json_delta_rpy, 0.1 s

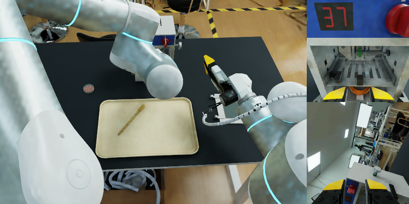R 763 -195 217, 92 35 16, 23 -19 -95, 32. L 849 -7 124, 86 4 -51, 4 -100 -1, 34. Camera 76 26 857, 62 -3 -79, -4 -100 1

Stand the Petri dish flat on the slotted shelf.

{"left": {"position": {"x": -1.9, "y": -0.1, "z": 0.1}}}
